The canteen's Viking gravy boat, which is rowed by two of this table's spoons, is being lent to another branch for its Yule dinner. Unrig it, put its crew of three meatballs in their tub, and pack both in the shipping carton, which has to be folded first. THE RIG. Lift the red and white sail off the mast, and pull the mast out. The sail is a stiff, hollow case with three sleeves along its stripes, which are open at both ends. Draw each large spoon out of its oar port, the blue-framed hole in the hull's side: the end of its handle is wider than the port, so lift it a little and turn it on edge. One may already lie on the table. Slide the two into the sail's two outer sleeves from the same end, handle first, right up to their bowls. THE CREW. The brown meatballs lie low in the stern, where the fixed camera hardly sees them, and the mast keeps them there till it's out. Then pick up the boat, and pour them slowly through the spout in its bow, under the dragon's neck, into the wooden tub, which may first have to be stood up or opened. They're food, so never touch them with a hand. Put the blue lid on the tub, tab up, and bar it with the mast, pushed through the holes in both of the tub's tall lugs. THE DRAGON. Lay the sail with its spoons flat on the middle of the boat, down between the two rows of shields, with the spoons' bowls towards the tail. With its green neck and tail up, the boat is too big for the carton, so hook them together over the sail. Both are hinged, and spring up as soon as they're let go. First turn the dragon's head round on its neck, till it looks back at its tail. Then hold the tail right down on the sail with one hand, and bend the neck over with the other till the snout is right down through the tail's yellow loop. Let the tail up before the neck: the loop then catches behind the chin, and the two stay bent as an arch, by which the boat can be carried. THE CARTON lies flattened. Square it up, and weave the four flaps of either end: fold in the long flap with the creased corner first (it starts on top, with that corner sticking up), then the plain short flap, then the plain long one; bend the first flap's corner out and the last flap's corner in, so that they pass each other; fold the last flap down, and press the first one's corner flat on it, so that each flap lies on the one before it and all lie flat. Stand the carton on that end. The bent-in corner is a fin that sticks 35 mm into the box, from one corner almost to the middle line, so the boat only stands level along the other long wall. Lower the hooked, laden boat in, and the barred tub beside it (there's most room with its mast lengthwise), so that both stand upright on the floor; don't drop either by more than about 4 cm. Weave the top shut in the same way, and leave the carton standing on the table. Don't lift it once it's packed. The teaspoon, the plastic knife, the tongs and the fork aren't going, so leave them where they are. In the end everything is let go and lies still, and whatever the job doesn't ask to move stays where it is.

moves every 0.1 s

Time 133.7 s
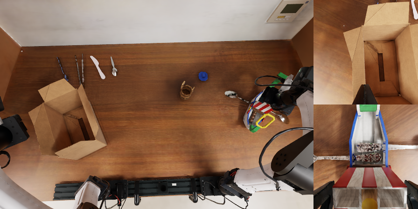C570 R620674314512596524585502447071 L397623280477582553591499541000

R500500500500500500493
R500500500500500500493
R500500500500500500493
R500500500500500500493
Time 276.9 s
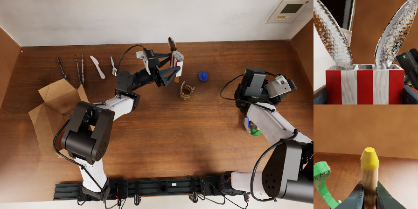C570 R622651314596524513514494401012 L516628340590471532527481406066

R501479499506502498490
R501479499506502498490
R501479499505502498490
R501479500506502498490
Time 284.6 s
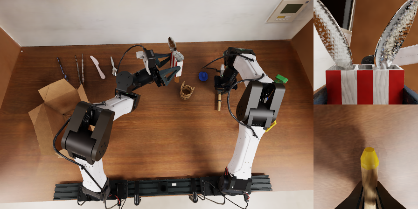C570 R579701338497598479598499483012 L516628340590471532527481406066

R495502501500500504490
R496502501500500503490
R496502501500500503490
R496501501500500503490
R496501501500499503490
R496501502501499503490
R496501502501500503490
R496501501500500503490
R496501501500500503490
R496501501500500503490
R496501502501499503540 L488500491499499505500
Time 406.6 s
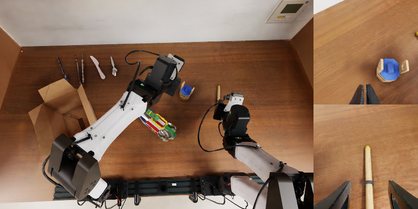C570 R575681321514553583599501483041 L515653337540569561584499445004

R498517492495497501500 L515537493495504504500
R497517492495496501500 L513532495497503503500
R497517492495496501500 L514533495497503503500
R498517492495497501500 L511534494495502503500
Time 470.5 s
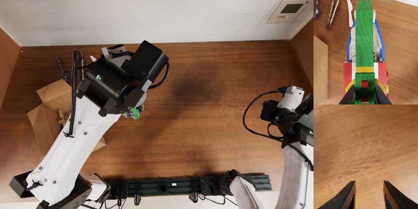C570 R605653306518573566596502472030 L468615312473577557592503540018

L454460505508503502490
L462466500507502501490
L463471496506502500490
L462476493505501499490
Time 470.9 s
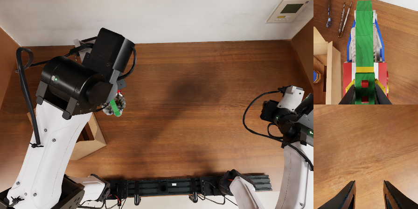C570 R605653306518573566596502472030 L455610312472577557592503540018

L464479492505500498490
L463482489504500499490
L463486489503500499490
L467489492502500499490
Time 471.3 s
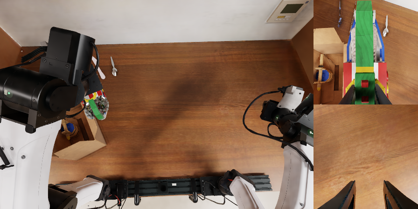C570 R605653306518573566596502472030 L441607307471578556590502544018

L467488491502501500490
L466488491502501499490
L468489491
L468492491501502499490
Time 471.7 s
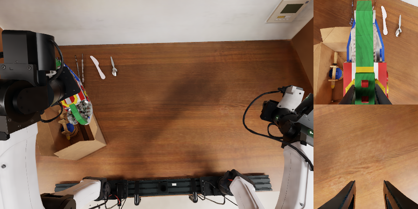C570 R605653306518573566596502472030 L429607303470580552588502548018

L470495492500503498490
L473497495500503498490
L485495498501505498490
L491499500501506498490
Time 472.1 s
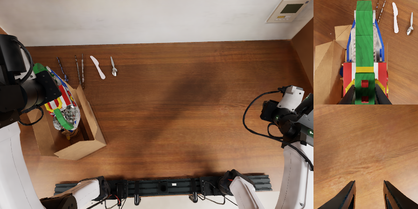C570 R605653306518573566596502472030 L419608300471582548587502549018

L493501502500506497490
L492503502500504497490
L493501503500504497490
L494502504500504497490
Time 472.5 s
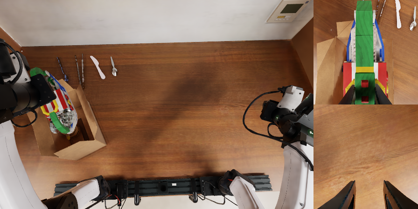C570 R605653306518573566596502472030 L416611299473585546588502548018

L495501506501504497490
L495502507500503498490
L496503508500503498490
L495504507500503497490
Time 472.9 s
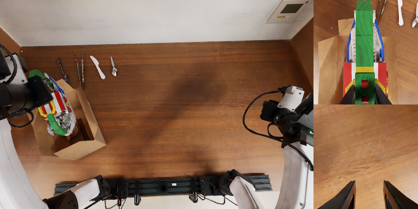C570 R605653306518573566596502472030 L414612298475586544588502548018

L496502507501503497490
L498499508501503498490
L501498509502503498490
L501497509503502498490
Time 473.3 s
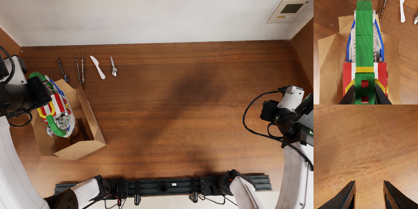C570 R605653306518573566596502472030 L413614298476588542588502547018

L501495508504502499490
L501495508504502499490
L501495508504502499490
L501495508504502499490
L501495508504502499490
L501494508504502499490
L501494508504502499490
L501494508504502499490
L501494508504502499490
L501494508504502499490
L500494508504501499490
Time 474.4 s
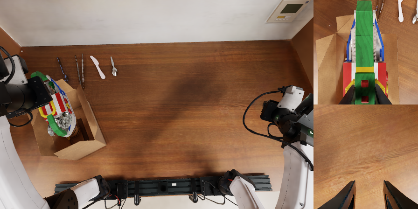C570 R605653306518573566596502472030 L413614298477588542589501546018

L499494506503501500490
L499494504
L499494503
L499493503
L499494503
L499494503
L499494502
L499494502
L499494502
L499494503
L499494503
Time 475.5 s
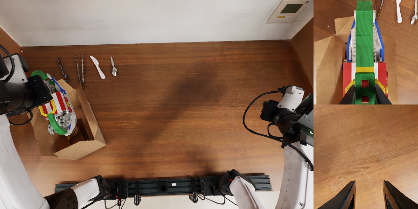C570 R605653306518573566596502472030 L413614299478587543589500546018

L499495502
L499496502
L499496502
L499496502
L499496502
L499496502
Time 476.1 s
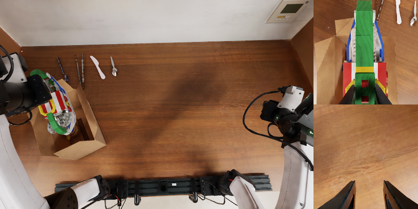C570 R605653306518573566596502472030 L413613300478587544589500546018

L500497501
hold
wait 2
L499509502499500499490
L498519503497500498490
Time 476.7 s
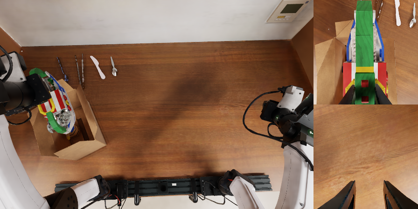C570 R605653306518573566596502472030 L413613301477586545589499546018

L498530502495499496490
L500536498492500495490
L501534497493500496490
L502529497495500497490
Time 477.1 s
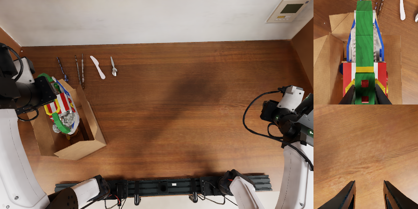C570 R605653306518573566596502472030 L411623303480590539589499546018

L502521495497500497490
L504517492
L505514491
L505513491
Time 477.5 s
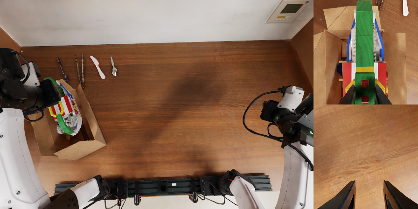C570 R605653306518573566596502472030 L411629303481591538589499546018

L505509491
L505508492
L505509492
L505510491
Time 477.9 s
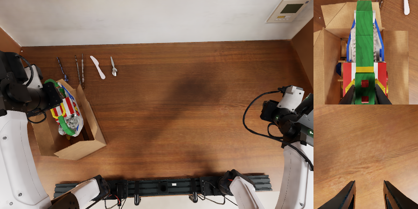C570 R605653306518573566596502472030 L411631302481591538589499546018

L506511491
L506509492
L505506493
L505504493
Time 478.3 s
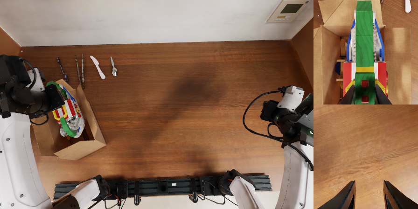C570 R605653306518573566596502472030 L411634302482591537589499546018

L505502493
L505502493
L505502493
L505502493
L505502493
L504502495
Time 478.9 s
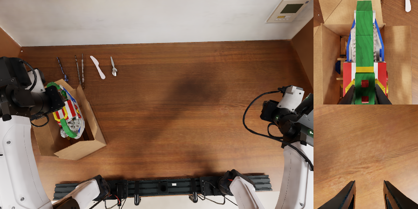C570 R605653306518573566596502472030 L412634301481591538589499546018

L503502497
L502502499
L502502499
L502502499
L502502499
L502502499
L501501499
L501501499
L501501500
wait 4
L502504499
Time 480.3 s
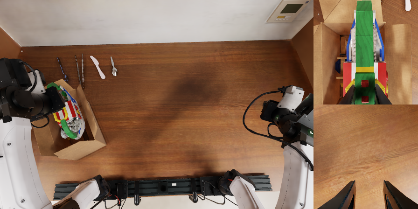C570 R605653306518573566596502472030 L412634300482591538589499546018

L504507498499501500490
L505509498
L505507499500502500490
L504509500
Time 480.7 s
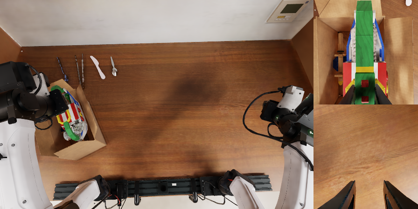C570 R605653306518573566596502472030 L414637299483591537589499545018

L503512500
L503516501
L502518501
L501518501
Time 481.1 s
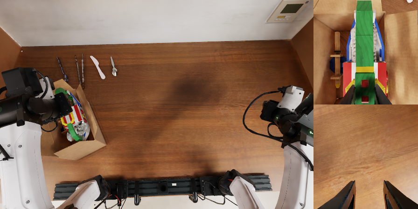C570 R605653306518573566596502472030 L414643299483591537589499545018

L501518501
L502517501
L502516501
L502516501
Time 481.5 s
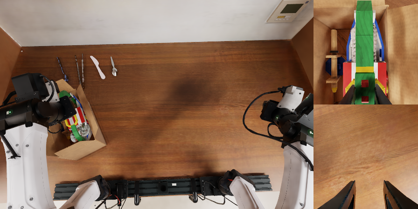C570 R605653306518573566596502472030 L415649300483591537589498545018

L502516501
L502518500
L502520500
L502521500
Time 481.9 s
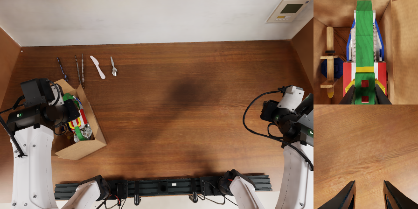C570 R605653306518573566596502472030 L415655300483591537589498545018

L501522500
L501523500
L500521500
L500518499
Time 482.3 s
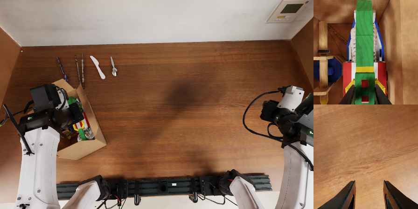C570 R605653306518573566596502472030 L415663300483591537589499545018

L500511500
L500508500
L500508501
L499509501
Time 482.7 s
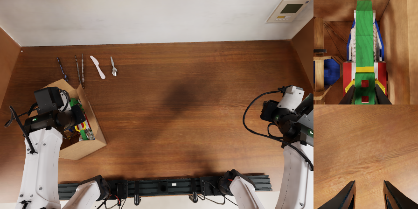C570 R605653306518573566596502472030 L415667299483591537589498545018

L499509500
L499508500
L500508500
L500507501
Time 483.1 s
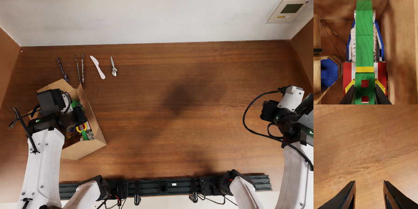C570 R605653306518573566596502472030 L415669299483591537589498545018

L500504501
L500502501
hold
hold
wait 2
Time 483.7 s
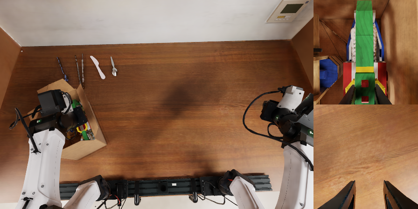C570 R605653306518573566596502472030 L415670299483591537589498545018

hold
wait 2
L500501500500501500517
L500501500500501500517
L500501500500501500514
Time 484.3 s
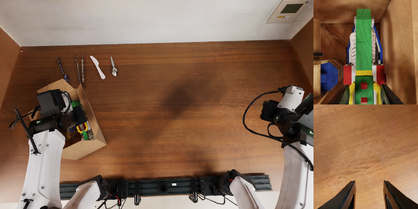C570 R605653306518573566596502472030 L415669300482590540589498545033

L501504497
L501506496497501500500
L501506496497501500500
L501506496496501500500
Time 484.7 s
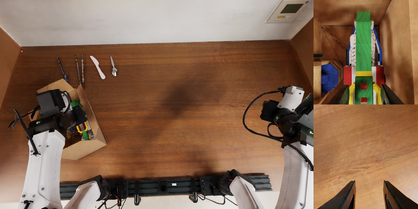C570 R605653306518573566596502472030 L415668301482589541589498545033

L501507495496501499500
L501507496496501499500
L502507496496501499500
L502507496496501499500
L501507496496501499500
L501507496496501499500
L502507496496501499500
L502507496496501499500
L501507496496501499500
L501507495496501499500
L501507496496501499500
L501507496496501499500
L501494494496501499500
L501480493496501499500
L499465493
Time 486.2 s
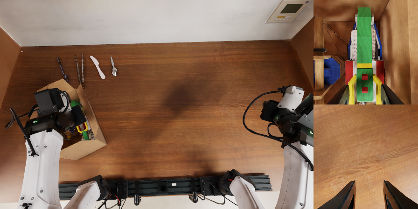C570 R605653306518573566596502472030 L415665299483591538589498545033

L497456495
L495452489502500502500
L493450484504500503500
L492447478506500504500
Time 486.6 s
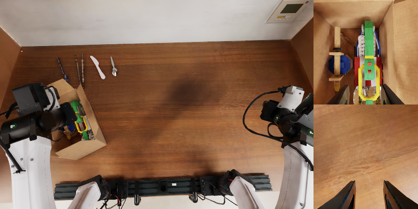C570 R605653306518573566596502472030 L414647295480588542589498545033

L492445475506500505500
L492446474506501505500
L492447475506501505500
L495467484503502503500
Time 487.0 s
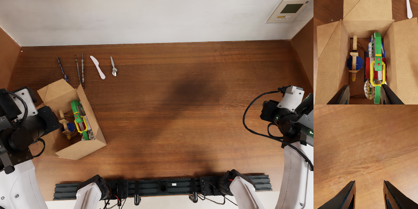C570 R605653306518573566596502472030 L411627287473581551588499548033

L498487493
L500504498496503498500
L500508499495502497500
L500507499496501498500
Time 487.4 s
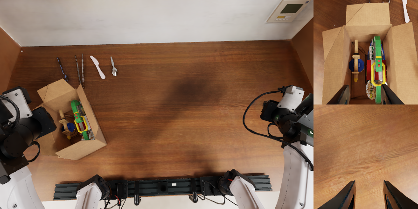C570 R605653306518573566596502472030 L411624286473580554589500546033

L499507500496500498500
L499507499496500498500
L499507499495500498500
L499507499495500498500
L499507500496500498500
L499507500496500498500
L499507499496500498500
L499507499496500498500
L499522500496500498466
L499537500496500498466
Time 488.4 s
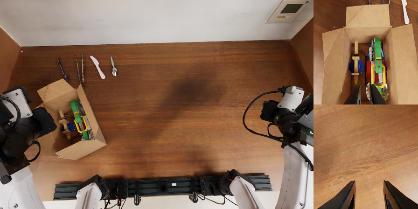C570 R605653306518573566596502472030 L411625286472579555589500546006

L500552497494500497489
L501543496493500496500
L495541493493501494500
L487542491494501491500
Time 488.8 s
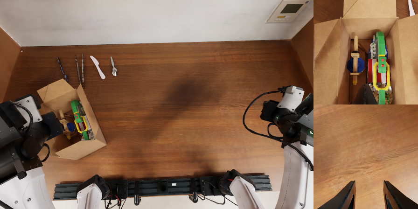C570 R605653306518573566596502472030 L409637286473580553588499547000

L488543490494502490500
L484532488494505485500
L477521486495506481500
L478513488496507481500
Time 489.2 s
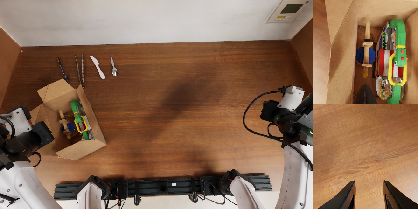C570 R605653306518573566596502472031 L400645279482586547585489552000

L476505493499510482500
L474500491501510481500
L474500493502509484500
L477513495502508486500
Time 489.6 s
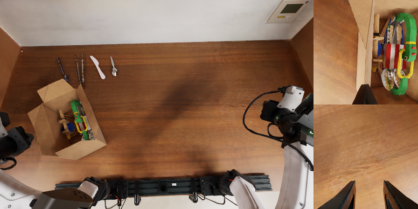C570 R605653306518573566596502472031 L390646276500589545583475549000

L481525495502507487500
L488524495502506489500
L505518503501505492500
L521512510502504494500
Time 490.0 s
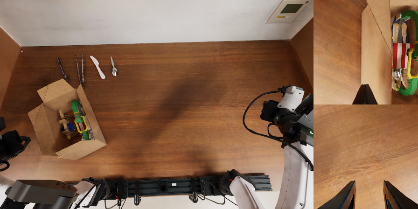C570 R605653306518573566596502472031 L386652275507589546584469546000

L532509514501502494500
L537505516500500494500
L537506516500498494500
L536512514499497493500
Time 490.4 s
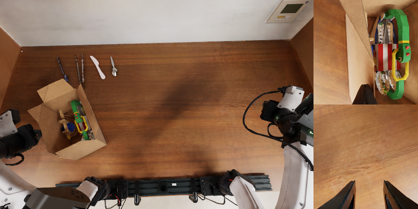C570 R605653306518573566596502472031 L396652281507587548586470541000

L533522510498497492500
L530529508497497491500
L524534504496497491500
L519537501495497491500
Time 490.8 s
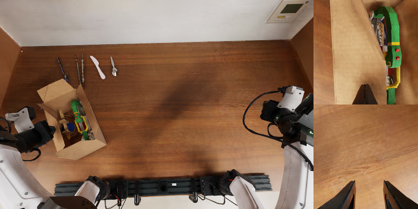C570 R605653306518573566596502472031 L402658285508586550585468541000

L514520496495497492500
L511504494494498493500
L507477495494498496500
L503454500495497499500
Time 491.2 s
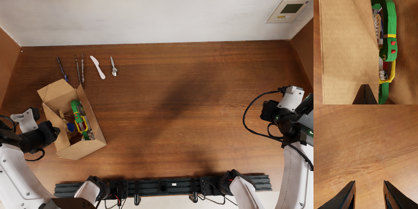C570 R605653306518573566596502472031 L406655284511588547583466544000

L492457512493493506500
L488475519489489510500
L486495519483485510500
L482502517481482512500
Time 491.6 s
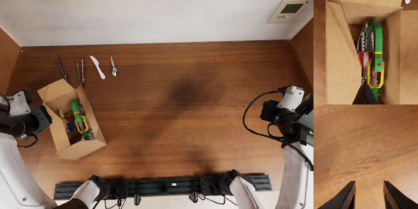C570 R605653306518573566596502472031 L404643292497591542585480549000

L477503516481480515500
L475502516481479517500
L474502516481479518500
L475501515481479518500
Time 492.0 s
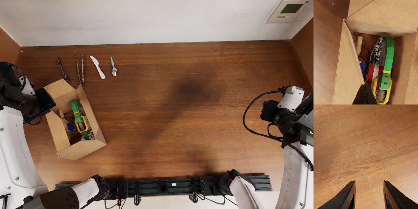C570 R605653306518573566596502472031 L400641300477594527579501561000

L476501513482480518500
L477501511484482517500
L480501508487484515500
L484502503490488511500
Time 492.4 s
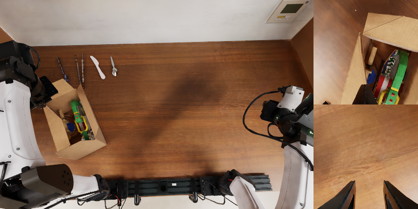C570 R605653306518573566596502472031 L396639306461591511568520570000

L486503502491490510500
L488503502491492509500
L490504505490493508500
L491505505490493507500
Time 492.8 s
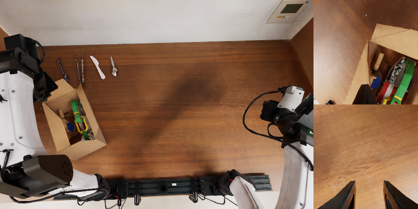C570 R605653306518573566596502472031 L394638308454589505561528574000

L490505505491493507500
L490505505491494507500
L492506502491495506500
L494507500493496505500
